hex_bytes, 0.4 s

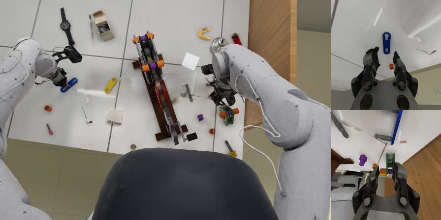R 217 957 239, 8 96 -25, 96 0 29, 37. L -405 978 326, -1 100 0, 67 1 -74, 38. Camera 1030, 0 98 21, 100 0 0

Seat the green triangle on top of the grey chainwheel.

80F8878687FB7B680FB26800800800800800800ADA
